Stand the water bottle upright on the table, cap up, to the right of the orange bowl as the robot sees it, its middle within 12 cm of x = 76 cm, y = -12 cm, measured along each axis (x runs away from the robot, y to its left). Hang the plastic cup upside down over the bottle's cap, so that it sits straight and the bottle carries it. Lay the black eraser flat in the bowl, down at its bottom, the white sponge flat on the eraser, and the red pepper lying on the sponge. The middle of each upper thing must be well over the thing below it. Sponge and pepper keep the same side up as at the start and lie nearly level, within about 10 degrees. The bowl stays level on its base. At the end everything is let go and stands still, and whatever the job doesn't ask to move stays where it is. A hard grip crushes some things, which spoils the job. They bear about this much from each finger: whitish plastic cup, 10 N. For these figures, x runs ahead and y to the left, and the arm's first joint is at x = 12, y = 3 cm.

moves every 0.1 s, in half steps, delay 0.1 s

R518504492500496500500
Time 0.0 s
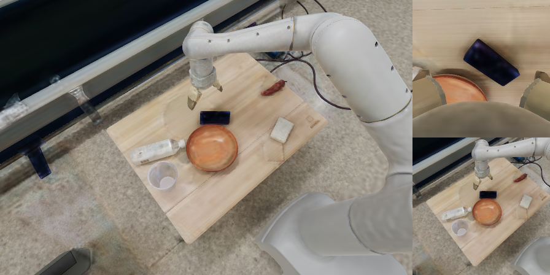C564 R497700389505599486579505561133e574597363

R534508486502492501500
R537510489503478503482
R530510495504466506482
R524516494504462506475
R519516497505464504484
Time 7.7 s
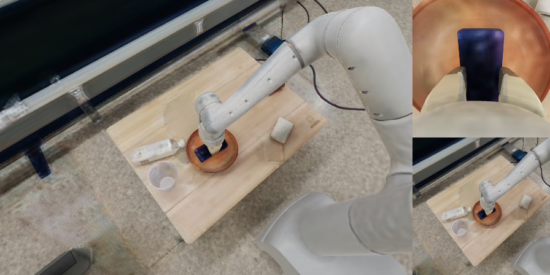C564 R503721346500600500447500585062e575591359

R500504500500500500505
R500504500
hold
hold
hold
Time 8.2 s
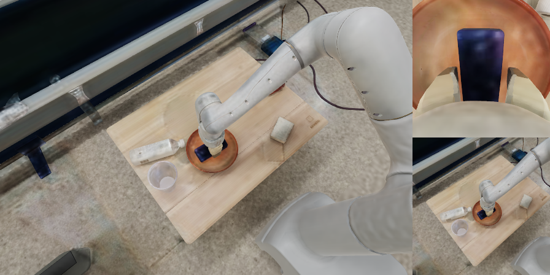C564 R503721346500600500447500585076e576591359

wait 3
R504478501
R506454502500504500500
R524446510500512500506
R545454518500518500506
R561468525502522501509
R565474526501524503507
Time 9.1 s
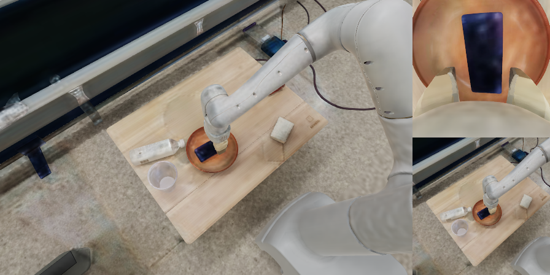C564 R511712348501600500457501590084e584585358

R566480524499524502510
R568484525500526500507
R568488525502526501510
R566490524501526503507
R568490525499528502510
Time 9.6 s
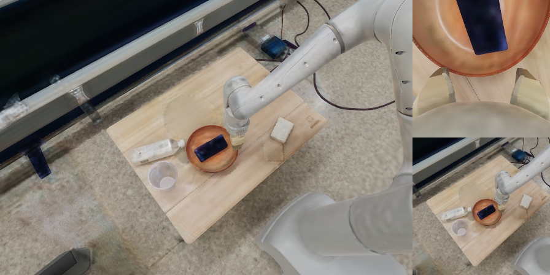C564 R528710353500600500478500598099e599580358

R569492526500528500507
R568494525500528500511
R566494522500528500508
R568496523500528500511
R570496524502528501507
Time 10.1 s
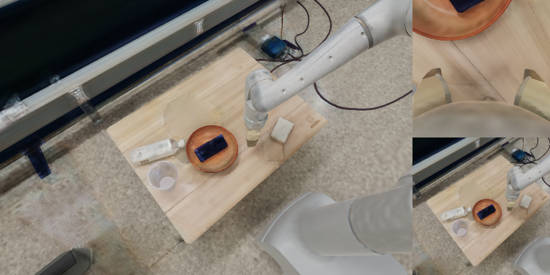C564 R544710359501600500503500600115e613576357

R570496524502530501511
R569496526500530500508
R569500526500528500506
R569502526500528500500
R543500515500516500500
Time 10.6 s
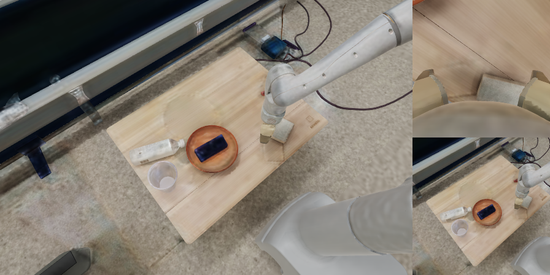C564 R561710364500600500528500596127e625573355

R540502514500514500500
R540504514501516503500
R545504516502516501500
R528502511500508500500
R519502507500506500500
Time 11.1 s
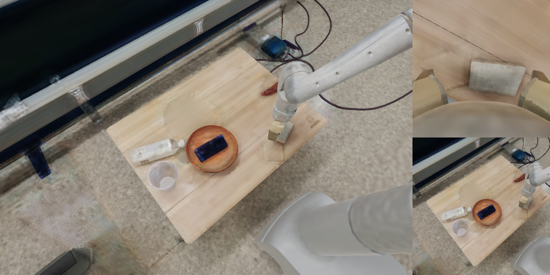C564 R569711366500600500538500593127e632573353

R519504507500508500500
R520506508500508500500
R519506506500506500500
R516504504
R513504505500504500500
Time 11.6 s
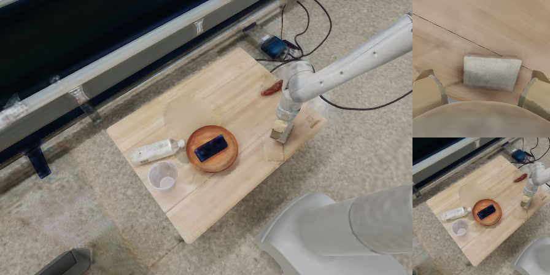C564 R574712368500600500543500590127e635573353

R511504504
R512504503500504500500
R512504503500506500500
R509502504
R506500502
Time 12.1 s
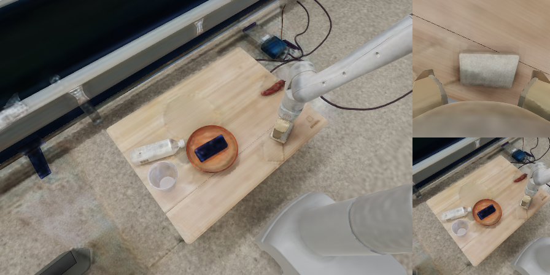C564 R576713369500600500546500589127e636573353

hold
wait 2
R513518505500504500500
R524536510500510500500
R526554506498510499500
R518562503498508499500
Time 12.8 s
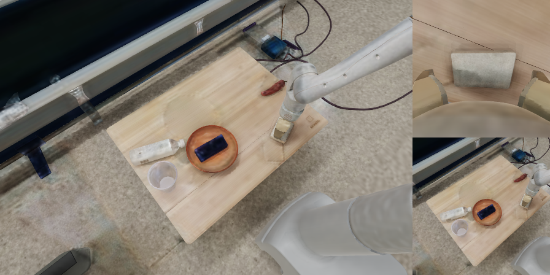C564 R579719370500600500550500586127e636576355

R509554499
R503544497
R499524497500500500460
R499508497500500500460
R499500497500500500460
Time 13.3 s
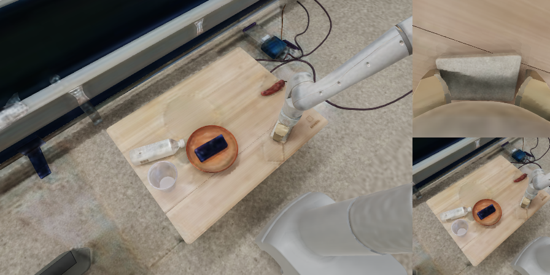C564 R580728370500600500552500585095e634581360

R499500497500500500474
R498500499500500500482
R498500499500498500482
R498500499500498500482
R498474499
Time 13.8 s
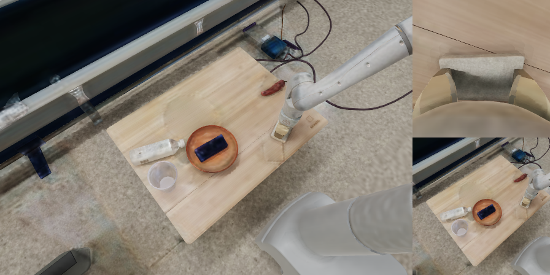C564 R580728370500600500552500585088e635580359

R498450499
R500440504
R502444505
R500466504
R500486506
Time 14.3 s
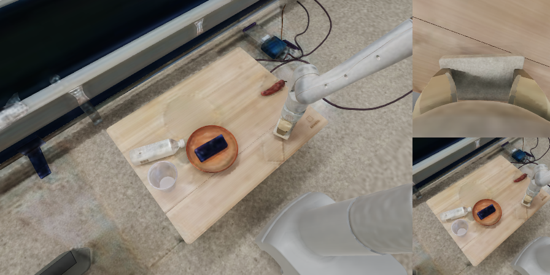C564 R580717370500600500551500586088e638575354

R499496502
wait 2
R496478500500504500490
R492456499
R465458495502506501490
R444470488502510501490
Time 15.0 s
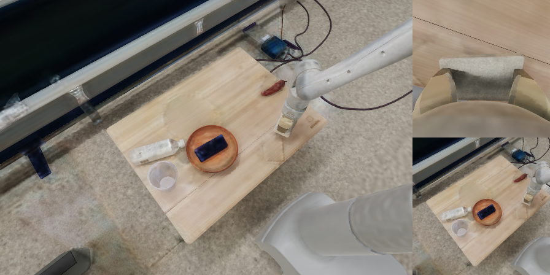C564 R578711369500600500555500584088e637572352

R429482478500508500490
R427488477500508500490
R427492477500508500490
R428496475500508500490
R428498475499510502490
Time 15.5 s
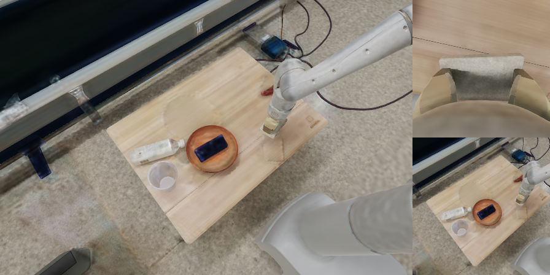C564 R561708365500600500563500578088e627572353

R428500475499510502490
R428500475500510500490
R426500475500510500490
R426502475500510500490
R428502475498510499490
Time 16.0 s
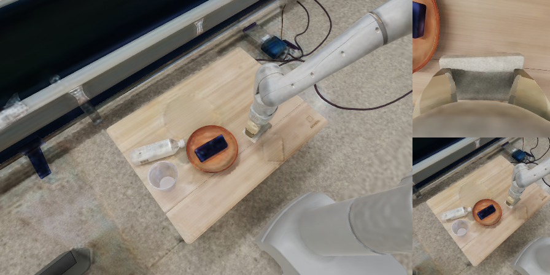C564 R544707359500600500572500570088e614574356

R430504476498510499490
R432504477500510500490
R431504474500510500490
R430504476500510500490
R430506476501510498490
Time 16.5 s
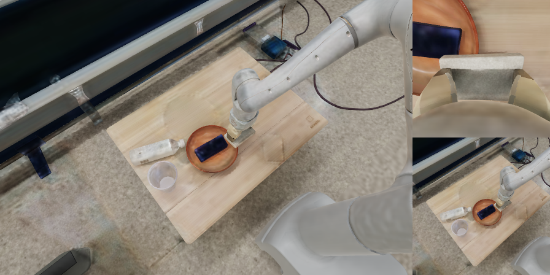C564 R527707354499600500579501561088e599578357

R430506476501508498490
R429506473500508500490
R432508477500508500490
R458506485
R465508486500502500490
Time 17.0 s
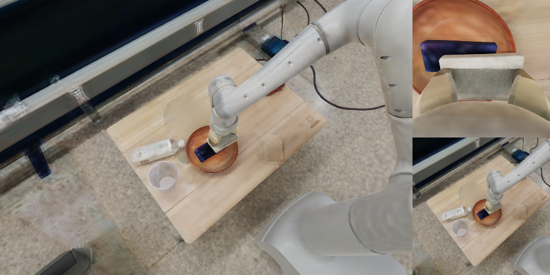C564 R511708348500600500583500556088e586581357

R461508489500506500490
R458510485
R476508490
R489516496
R494522500
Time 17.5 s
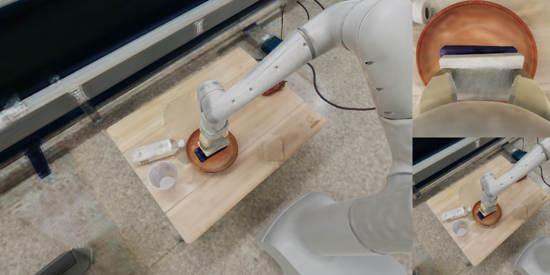C564 R504709346499600500584500554087e579584356

R494524498
R494520498
R496514500
R497512501
R497512501
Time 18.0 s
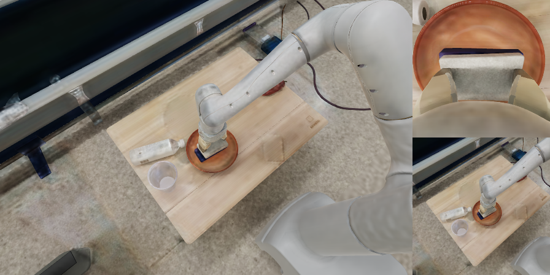C564 R503713346500600500584500554087e577586357

R498512499
R500514500
R499514502
R501510503501500498535
R500504500500500500535
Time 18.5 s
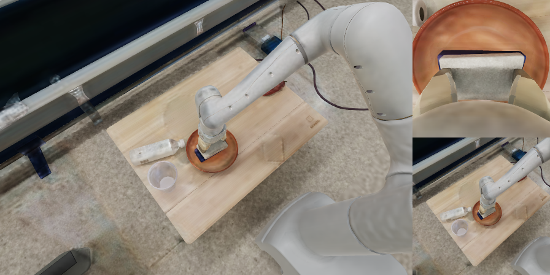C564 R503716346500600500584500554095e576587357

R500502500500502500527
R500502500500502500507
hold
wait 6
R503478503
R506458507500504500500
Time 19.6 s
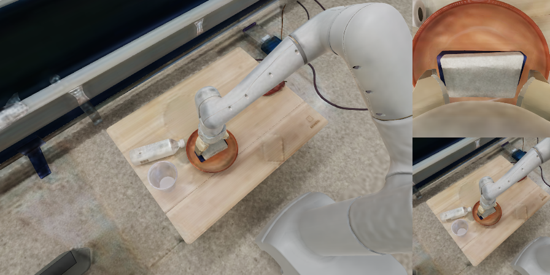C564 R503716346500600500585500553121e577587357

R522456526500512500500
R537466543499518502500
R547478554500522500492
R552486558500524500492
R553490556500526500490
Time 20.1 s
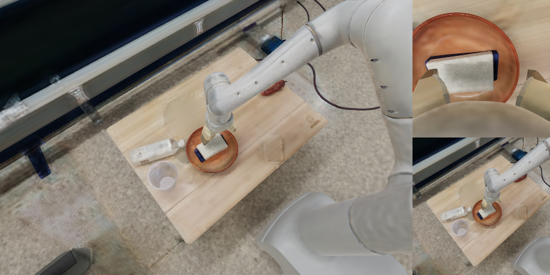C564 R512708355500600499592500540114e587583358

R553492556502528501494
R551492555502528501492
R551494555500526500495
R553496556500528500492
R551496555499530502494
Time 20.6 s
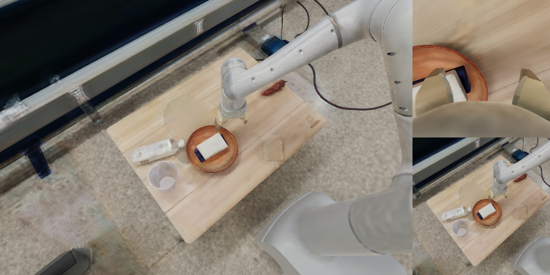C564 R524708368501600500599499517102e598581360

R551496555499530502491
R553496556500530500494
R551496555500530500492
R549496554502532501494
R551496555502532501491
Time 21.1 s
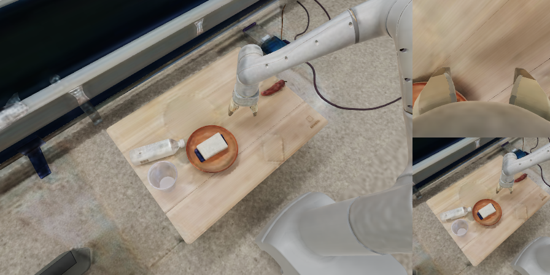C564 R535708380500600500600500493091e607580361

R551496555500530500494
R551496555499532502491
R552500553499532502494
R552500553500532500491
R552500553500532500494
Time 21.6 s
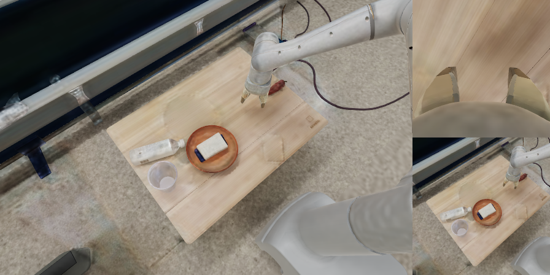C564 R549707394500600500593500463076e616581362

R552500553500530500492
R554500554500530500494
R552500553500530500500
R553502551500528500500
R553506551500528500500
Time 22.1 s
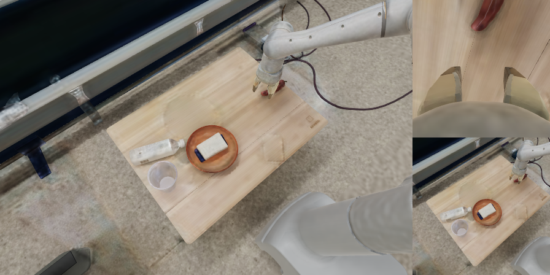C564 R561707407500600500580500440068e622582363

R553506551500528500500
R533504531500516500500
R530506527498514499500
R529506529498516499500
R535508531500516500500
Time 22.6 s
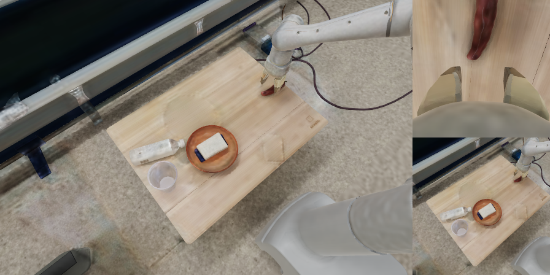C564 R569708416500600500570500429068e626584364

R519506516500510500500
R516506515500508500500
R513506516499508502500
R517506516499508502500
R514506512500506500500
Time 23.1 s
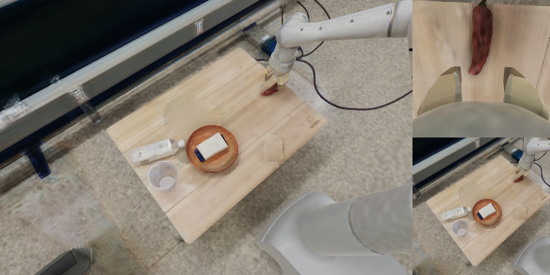C564 R574710421500600500563500423068e627586365

R511504511
R507504509500504500500
R510504508
R510504508500504500500
R510502508500506500500
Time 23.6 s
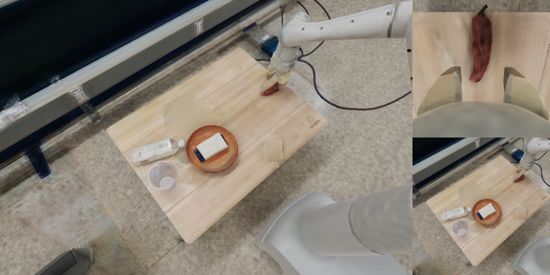C564 R576711423500600500561500421068e628588366

R506502507
R503500503
hold
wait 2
R511518511499506502500
R520536519499512502500
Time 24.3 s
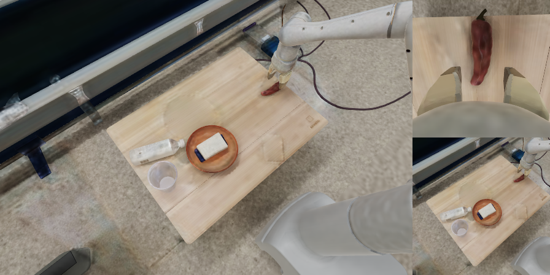C564 R577712425500600500559500419068e628589367

R522554515500512500500
R511562509500508500500
R506554502
R503544499
R500524500500500500460
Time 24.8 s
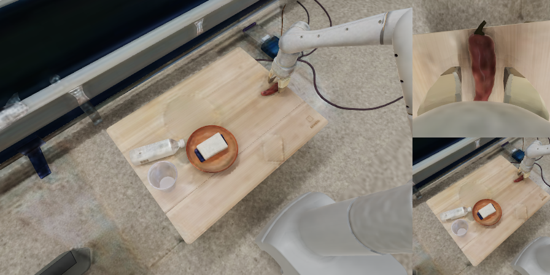C564 R580725427499600500553500415068e627595370

R500510500500500500460
R499500502500500500460
R499500502500500500465
R498500499500500500473
R498500499500500500473
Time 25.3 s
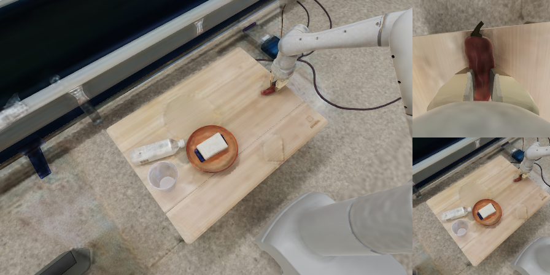C564 R580726427499600500553500415028e627596371

R498500499500500500473
R500474500
R500450500
R499438502
R497444501
R500466500
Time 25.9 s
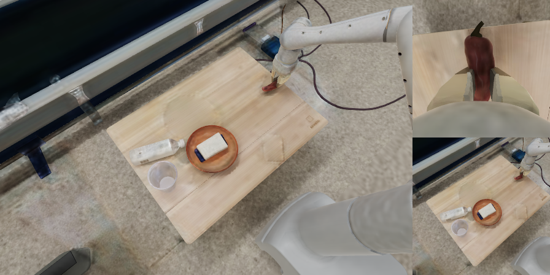C564 R580716427500600500553500415028e628592368

R498486499
hold
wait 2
R497476497
R496452494
R478448480
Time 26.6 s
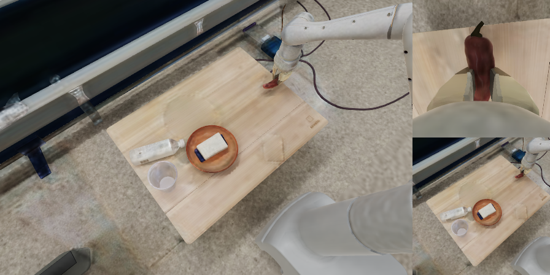C564 R580711426500600500553500415028e629588366

R462458465
R448470453
R447478450
R445486450
R445488450
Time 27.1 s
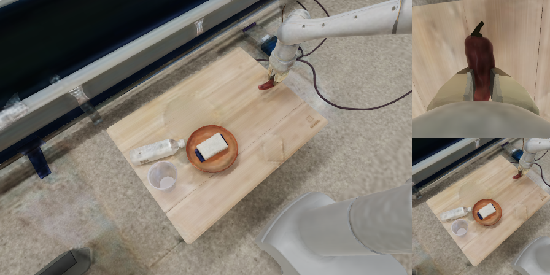C564 R569704415500600500552500415028e626582362

R446490448
R446492448
R446494448
R444496447
R444496447
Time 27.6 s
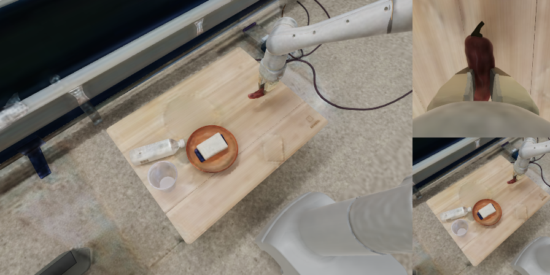C564 R557703402500600500552500415028e620578360

R444498447
R446498448
R446498448
R444498447
R444498447
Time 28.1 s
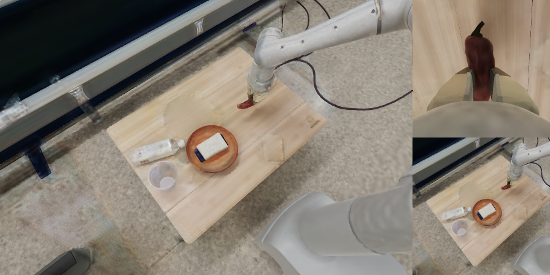C564 R545703390500600500552500415028e614576359

R444498445
R444498445
R444498445
R444500445
R444500445
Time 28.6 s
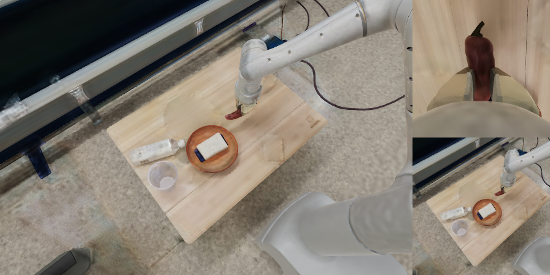C564 R533703377500600500552500415027e605575357

R444500445
R444500445
R445500443
R445500443
R445500443
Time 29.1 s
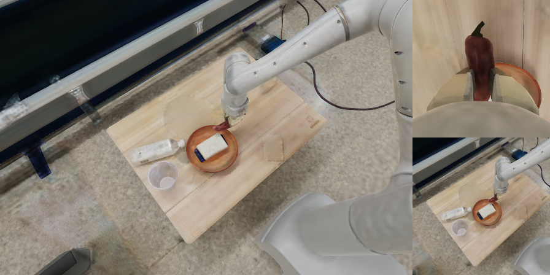C564 R520703364500600500552500415027e594575355

R445502443
R445504443
R465504464
R470504468
R469506470
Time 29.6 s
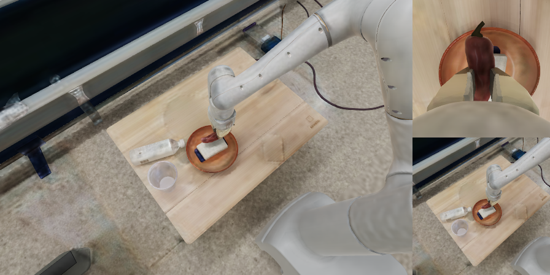C564 R509703353500600500553500415027e584575352

R467506465
R479504478
R486512488
R490520492
R491522490
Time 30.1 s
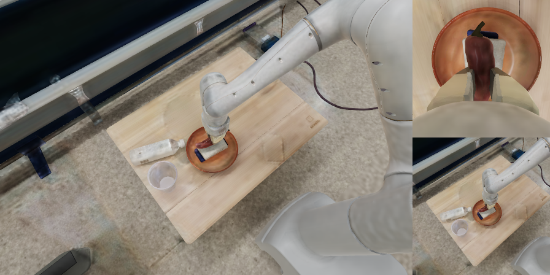C564 R504706347499600500553500415027e579577352

R492518493
R495512496
R498512499
R499512502
R500514500
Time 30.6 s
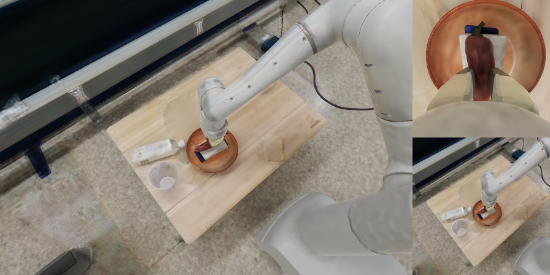C564 R503709346499600500553500415027e577578352

R500514500
R500514500
R500510500
R500506500501500498525
R500502500501500498525
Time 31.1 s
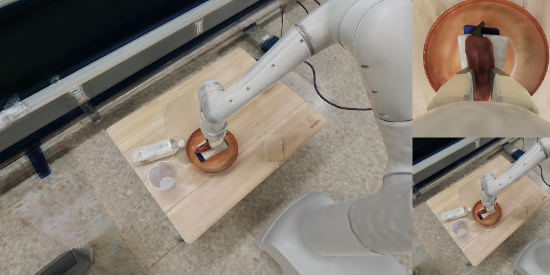C564 R503711346500600500553500415030e576579352

R500502500500500500521
hold
hold
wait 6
R495480502
R491458501499502504500
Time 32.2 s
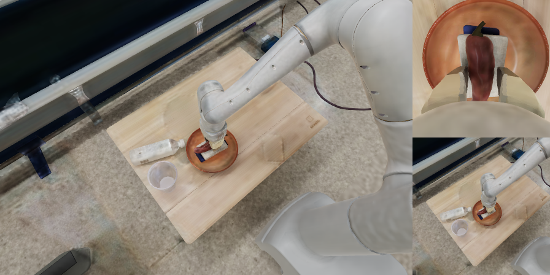C564 R503710346500600500553500415051e576579352

R462458504496506511509
R439470506494508515509
R430484502491508516513
R430494502491508516508
R429500504491508518513
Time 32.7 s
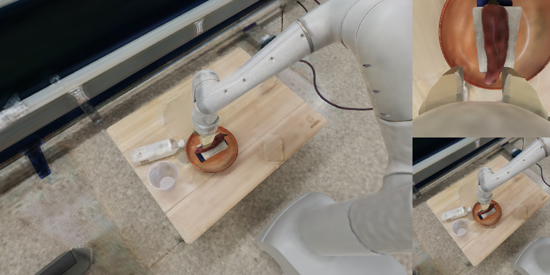C564 R491703347489599495548501412065e577580353

R430502502490510520510
R432504503490510520514
R431506500490510520510
R460506499494506510506
R467510497496506509508
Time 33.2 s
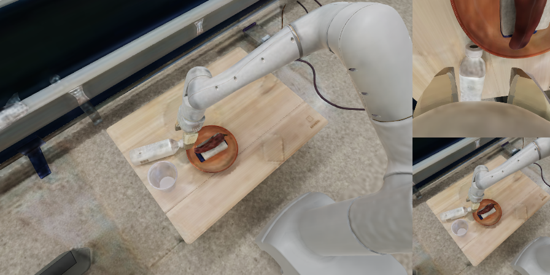C564 R473704348471595489540502408085e573586355

R458510498495506513507
R458512496493504512500
R475508497496502505500
R484508498499502504500
R480508496498504506500
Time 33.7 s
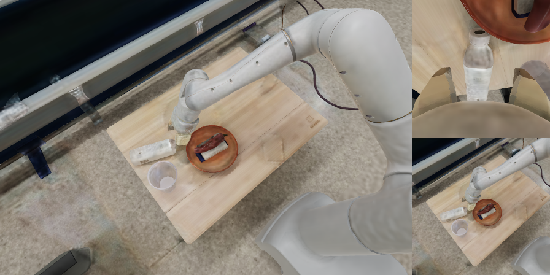C564 R465706348463592487536501407091e571590357

R480512496498502506500
R484510498499502504500
R486508498499502504500
R487506499
R490506498499500502500
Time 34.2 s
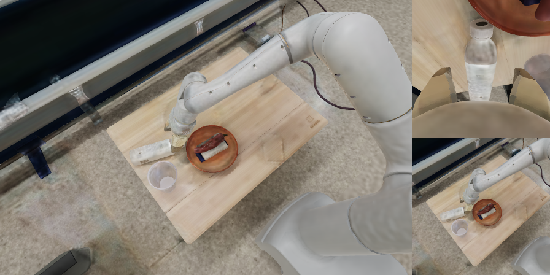C564 R461708348459590487533501406091e569592357

R488504497499500504500
R488504497
R492504499499502502500
R494502498
hold
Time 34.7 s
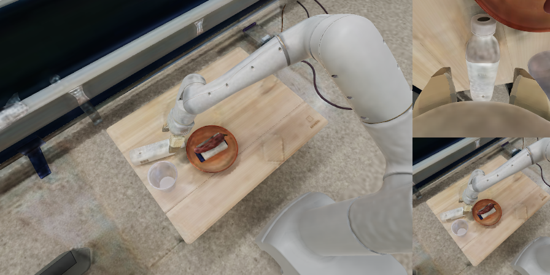C564 R459709348457589487532501405091e568594358

hold
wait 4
R486516497497502503500
R470534494494504509500
R464550492497504507500
R467558491498502506500
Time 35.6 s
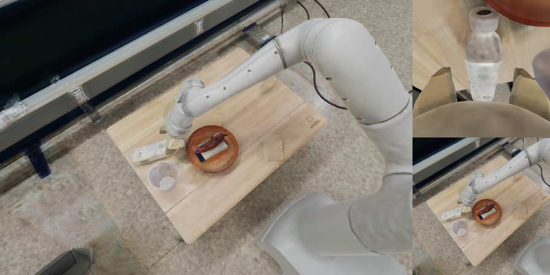C564 R455714347453587486530501405091e565598358

R470550488
R480540490
R489520496498500499460
R494506498500500500460
R497500501500502500460
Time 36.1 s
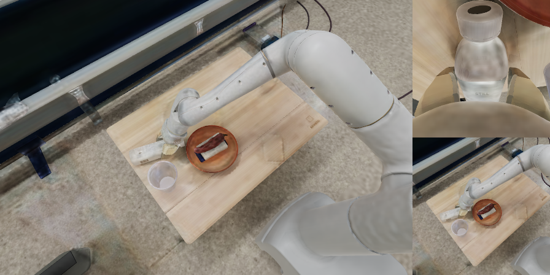C564 R450722346452587485530500405075e559604358

R500500500500500500460
R500500500500500500460
R500500500500500500460
R502502501500500500460
R495492507
